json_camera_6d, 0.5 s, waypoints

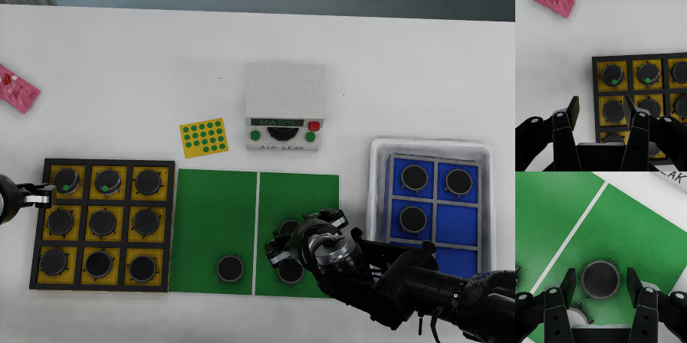R 59 98 1081, -22 -10 97, 86 -49 15, 57. L -367 28 1009, 3 -9 100, 100 6 -2, 57. Camera 1101, 0 -28 -96
{"right": {"position": [0.059, 0.098, 1.081], "rotation": [-0.464, -0.865, -0.191, 0.858, -0.492, 0.145], "gripper": 0.057}, "left": {"position": [-0.367, 0.028, 1.009], "rotation": [0.062, -0.994, -0.095, 0.998, 0.064, -0.020], "gripper": 0.057}}

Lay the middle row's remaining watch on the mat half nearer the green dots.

{"right": {"position": [0.215, 0.061, 1.003], "rotation": [-0.326, -0.874, -0.361, 0.915, -0.388, 0.112], "gripper": 0.064}, "left": {"position": [-0.366, 0.028, 1.009], "rotation": [0.063, -0.993, -0.095, 0.998, 0.065, -0.021], "gripper": 0.057}}
